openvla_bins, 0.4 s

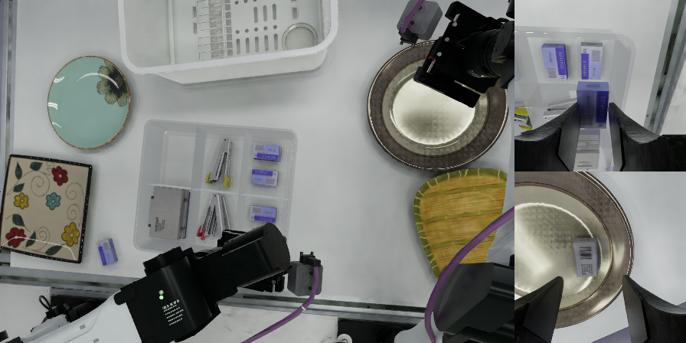R 315 -165 578, -9 -26 96, 40 -89 -21, 61. L -12 132 620, 43 6 90, -7 100 -3, 28. Camera 707, -20 -2 -98

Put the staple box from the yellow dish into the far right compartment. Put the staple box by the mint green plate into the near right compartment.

128 128 128 128 128 128 165 128 128 128 128 128 128 45
